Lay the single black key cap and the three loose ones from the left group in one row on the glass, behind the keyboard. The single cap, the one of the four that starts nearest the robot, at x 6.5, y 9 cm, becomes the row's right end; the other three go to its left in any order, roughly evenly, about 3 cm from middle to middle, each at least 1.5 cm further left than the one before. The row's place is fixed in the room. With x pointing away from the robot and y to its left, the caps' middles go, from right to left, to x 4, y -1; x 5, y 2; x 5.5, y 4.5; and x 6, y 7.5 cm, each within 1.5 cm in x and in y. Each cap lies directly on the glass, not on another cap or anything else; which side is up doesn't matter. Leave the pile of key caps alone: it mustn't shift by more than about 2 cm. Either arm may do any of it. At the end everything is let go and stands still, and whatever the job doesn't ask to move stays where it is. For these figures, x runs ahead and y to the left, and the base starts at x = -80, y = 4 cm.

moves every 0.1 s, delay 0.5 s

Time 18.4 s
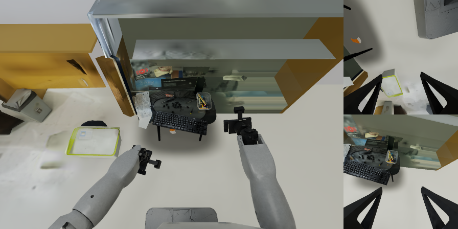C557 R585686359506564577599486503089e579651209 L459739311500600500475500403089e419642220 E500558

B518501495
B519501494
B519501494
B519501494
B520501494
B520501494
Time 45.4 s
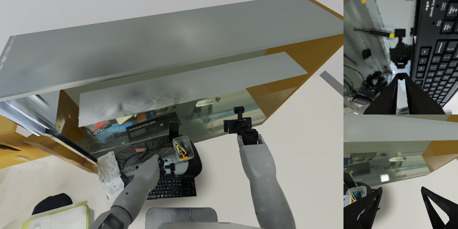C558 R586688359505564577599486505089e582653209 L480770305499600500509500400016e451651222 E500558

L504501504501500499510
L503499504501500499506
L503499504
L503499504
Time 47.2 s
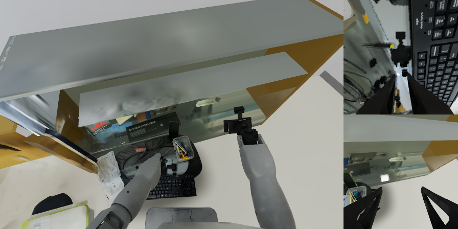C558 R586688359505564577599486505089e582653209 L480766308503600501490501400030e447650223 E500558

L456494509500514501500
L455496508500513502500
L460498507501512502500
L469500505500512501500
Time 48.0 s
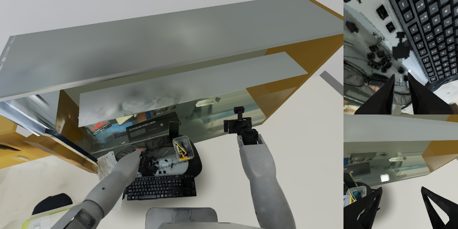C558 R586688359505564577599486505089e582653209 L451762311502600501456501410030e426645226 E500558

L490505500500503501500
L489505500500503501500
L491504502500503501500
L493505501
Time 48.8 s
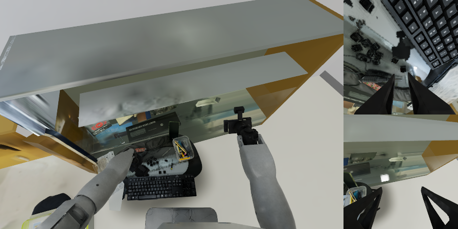C558 R586688359505564577599486505089e582653209 L443764312502600501443501418030e422642229 E500558

hold
hold
hold
L499506500
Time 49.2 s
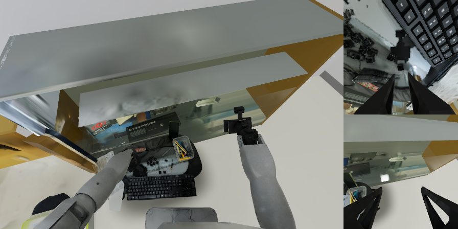C558 R586688359505564577599486505089e582653209 L440766313500600500442500418030e422642230 E500558

L499512500
L500515500
L503516500
L503510501
L502505501
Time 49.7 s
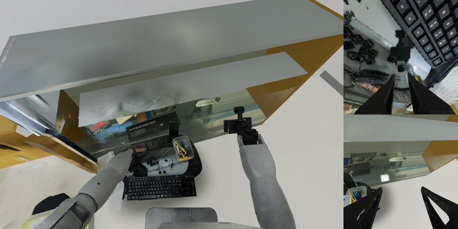C558 R586688359505564577599486505089e582653209 L440767313500600501442501419030e424642231 E500558

L500502500500500500479
L500500500500500500479
L499500499500500500490
L499501499500500500494
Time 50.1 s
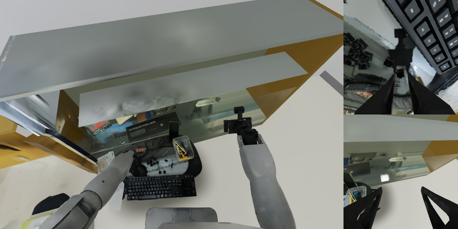C558 R586688359505564577599486505089e582653208 L440772312500600500442500419030e427643234 E500558

L499501498500500500494
L499500499500500500494
L499495499500500500504
L499490499
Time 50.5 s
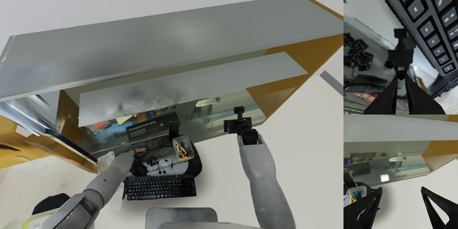C558 R586688359505564577599486505089e582653209 L440773313500600501442501419017e428643234 E500558

L501488499
L496487498
L495491497
L496495497
L498499497
L499500497
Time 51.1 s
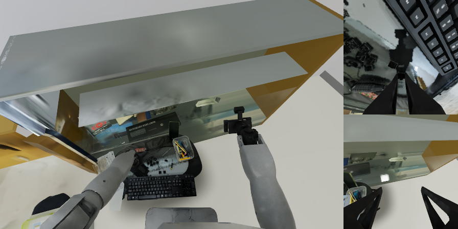C558 R586688359505564577599486505089e582653209 L442771313501600501441501419017e427643233 E500558

L498500498
L498500499
L498500499
L498500499
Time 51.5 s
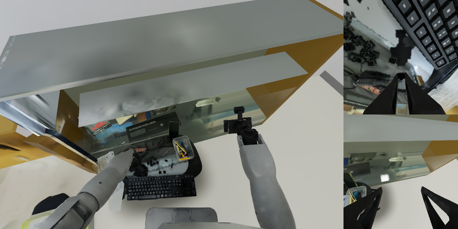C558 R586688359505564577599486505089e582653209 L441767313501600501441501419017e424642231 E500558

hold
hold
hold
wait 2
L511499497500492500500
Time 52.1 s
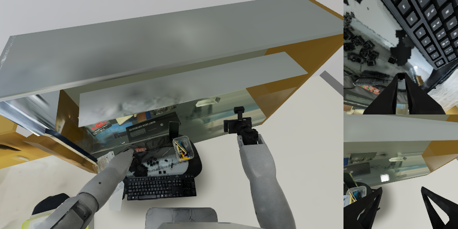C558 R586688359505564577599486505089e582653209 L441767313501600501441501419017e424642231 E500558

L521497495500485500500
L533499491499483499500
L546501487499483498500
L550502487500483498500
L546503487500483499500
L541504489500483499500
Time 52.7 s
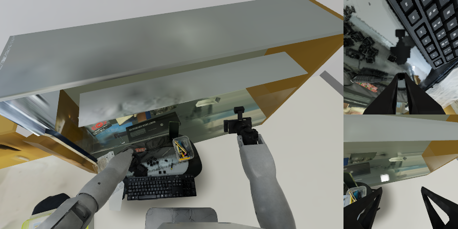C558 R586688359505564577599486505089e582653209 L440766313498600501452500412016e425643229 E500558

L538504491500485499500
L529503493500490499500
L525503494500490499500
L520503496500489499500
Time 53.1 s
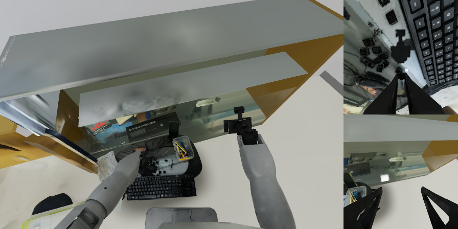C558 R586688359505564577599486505089e582653209 L456766309499600501475500403016e433647225 E500558

L519504496500490499500
L514503497500494499500
L513505498500496499500
L509507498500497500500
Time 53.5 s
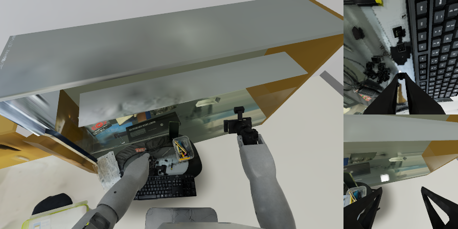C558 R586688359505564577599486505089e582653209 L467767307499600500491500400016e440649222 E500558

L507507498500497500500
L506504500
L505504502
L503506502
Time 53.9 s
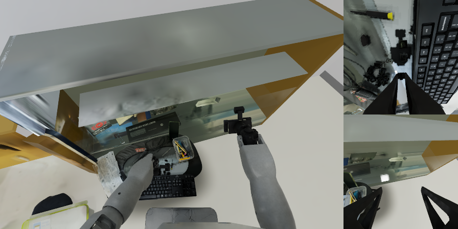C558 R586688359505564577599486505089e582653209 L472768306500600501503501400016e445650221 E500558

L502507502
L503504505501500500514
L504501505501500500510
L504499505501500499506
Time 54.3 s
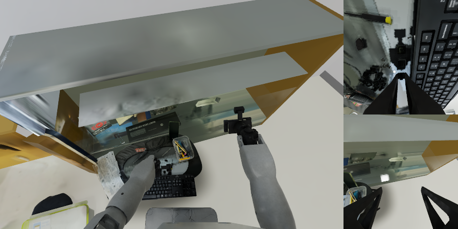C558 R586688359505564577599486505089e582653209 L473770305500600500507500400016e448651221 E500558

L503499504
L502499504
L502499504
L502499503
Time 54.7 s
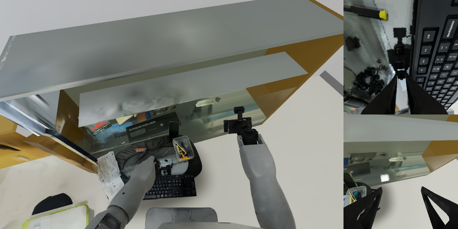C558 R586688359505564577599486505089e582653209 L473773304499600500507500400023e449651222 E500558

L502500502
hold
hold
hold
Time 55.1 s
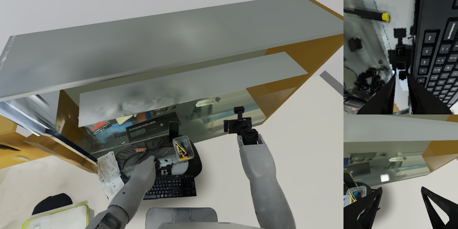C558 R586688359505564577599486505089e582653209 L473773305500600500507500400026e449651222 E500558

hold
L497493501500497500500
L494486502500493500500
L475477507500487500504
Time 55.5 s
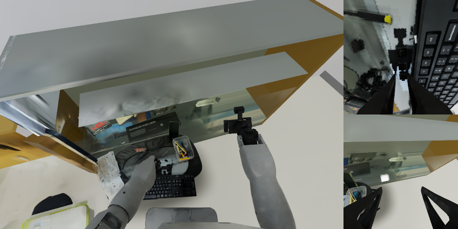C558 R586688359505564577599486505089e582653209 L474772305500600500507500400026e449651223 E500558

L457474509500484501500
L449485508499485502500
L459495506499489502500
L473501502499491500500
L486501501499493499500
L491501500499496500500
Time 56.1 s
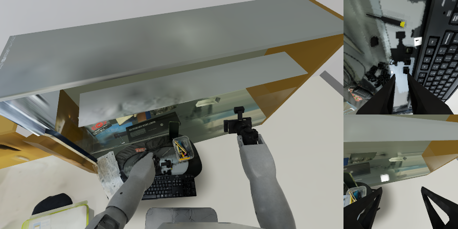C558 R586688359505564577599486505089e582653209 L469764310502600502523501403029e447651221 E500558

L490503500500497501500
L491504502500497500500
L491505503500496500500
L493504503
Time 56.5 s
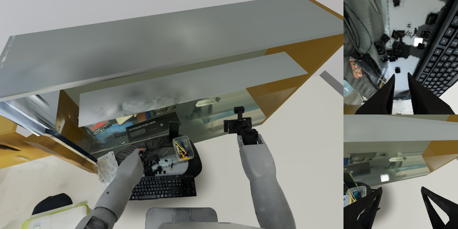C558 R586688359505564577599486505089e582653209 L455762312500600501535501406029e442650220 E500558

L497502502
L499504500
L500506500
L500507500
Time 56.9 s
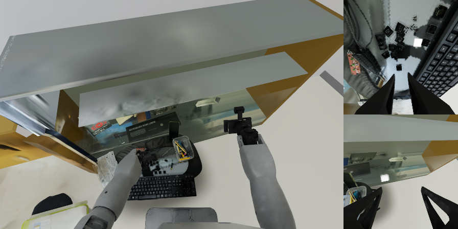C558 R586688359505564577599486505089e582653209 L451764312499600501540501408029e442650221 E500558

L501504501
hold
hold
hold
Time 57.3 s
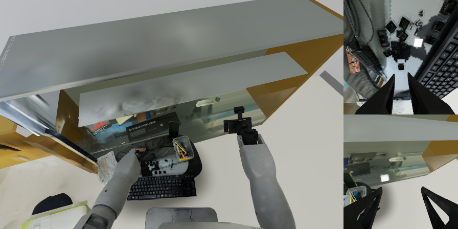C558 R586688359505564577599486505089e582653209 L450765313499600501540501408029e442650222 E500558

hold
L500506500
L500512500
L502514499
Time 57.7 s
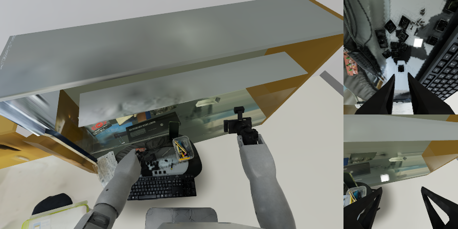C558 R586688359505564577599486505089e582653209 L450767313499600501540501409029e444650224 E500558

L502514500
L502509501
L501504501
L500501501500499500480
L501500501500499500480
L501500500500500500490
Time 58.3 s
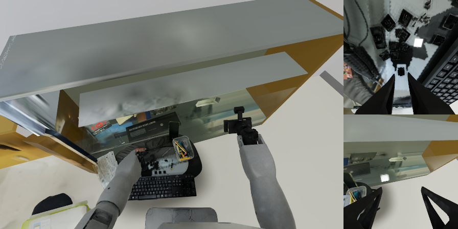C558 R586688359505564577599486505089e582653209 L450772312499600501540501409029e445650226 E500558

L500500499500500500495
L500500500500500500495
L500500499499500500495
L500495499500500500505
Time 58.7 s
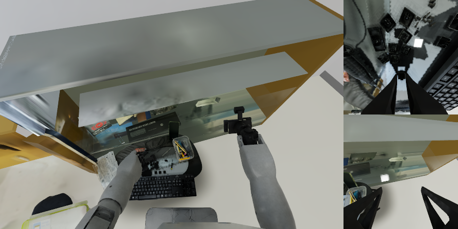C558 R586688359505564577599486505089e582653209 L450773313499600501541501409018e447650228 E500558

L500490500
L499487499
L497488496
L494493495
L495496495
L498499496
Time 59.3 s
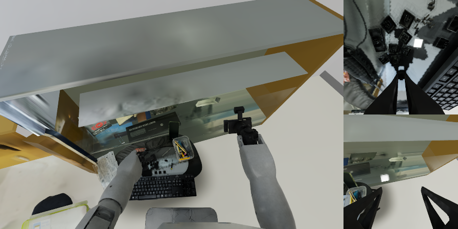C558 R586688359505564577599486505089e582653209 L451772313500600501541501409015e446650227 E500558

L498500496
L498501496
L498501496
L498501496
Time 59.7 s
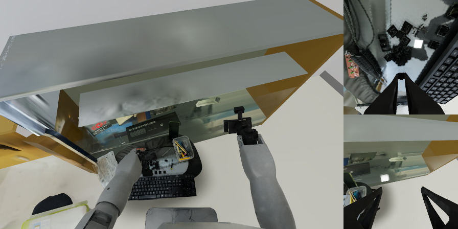C558 R586688359505564577599486505089e582653209 L451767314500600502541502409015e445650225 E500558

L498501496
L498501497
L499501498
hold
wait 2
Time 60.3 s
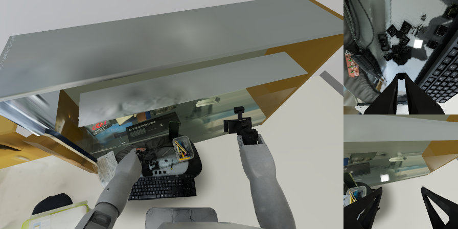C558 R586688359505564577599486505089e582653209 L451767314500600502541501409015e444650224 E500558

L508499495499506500500
L517498491499512500500
L526500487500515500500
L527501486501514500500
L518502489500509500500
L513503492500508500500
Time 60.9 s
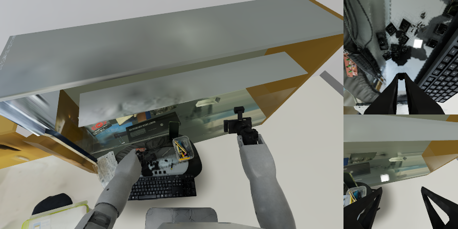C558 R586688359505564577599486505089e582653209 L452767312500600500539500408015e444650223 E500558

L512503496500509500500
L513503495500510500500
L509501499501506499500
L506502502501503499500
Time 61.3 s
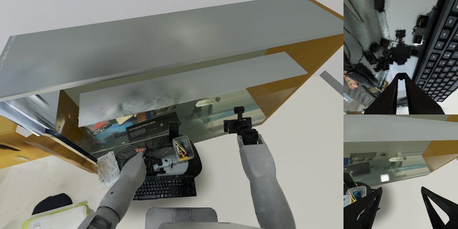C558 R586688359505564577599486505089e582653209 L461767308500600501523501403015e443650221 E500558

L504504501501503500500
L506505502501503500500
L504503502
L502503504
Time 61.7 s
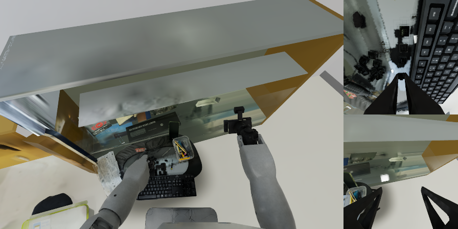C558 R586688359505564577599486505089e582653209 L466769304500600500511500401015e443650219 E500558

L503505505
L504506505
L505503505501501500514
L504501505501501500510
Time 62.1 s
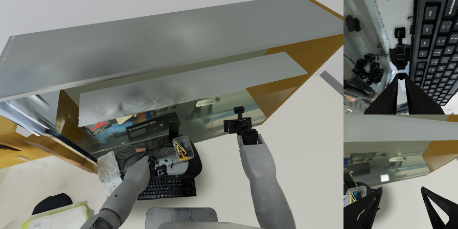C558 R586688359505564577599486505089e582653209 L466770303500600500509500400015e444650220 E500558

L504499505501501499506
L503499505
L503499505
L502499505
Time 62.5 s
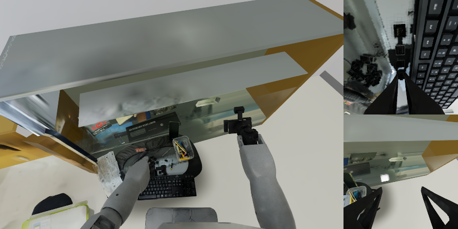C558 R586688359505564577599486505089e582653209 L465772303499600500509500400017e445650221 E500558

L503499504
L502499502
hold
hold
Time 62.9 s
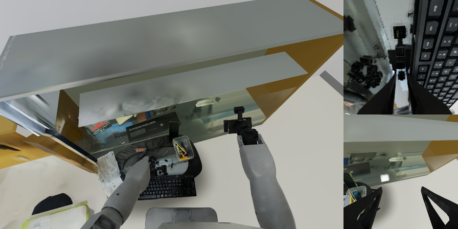C558 R586688359505564577599486505089e582653209 L466773304500600500508500400026e445650221 E500558

hold
L500492499
L500484499
L501467494500500500514
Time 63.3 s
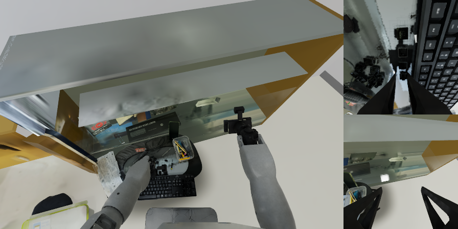C558 R586688359505564577599486505089e582653209 L466772305500600501508501400026e445650221 E500558

L497457486499500501514
L495456477500500502508
L497460473
L499473475
L499484482
L497494491
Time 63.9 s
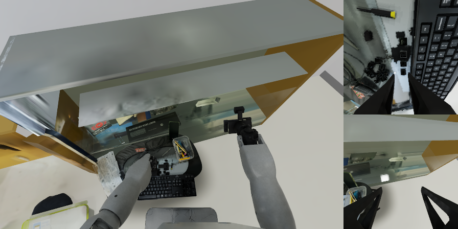C558 R586688359505564577599486505089e582653209 L470762305502600501507501400035e442650217 E500558

L496499496
L497500497
L497501497
L497501497
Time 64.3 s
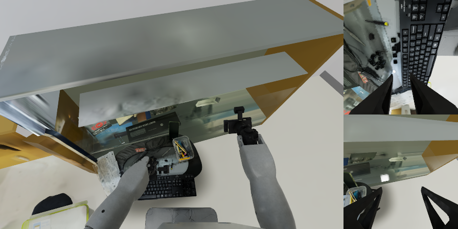C558 R586688359505564577599486505089e582653209 L471748297501600501507501400039e432648206 E500558

L497501497
L497501497
L498500498
hold
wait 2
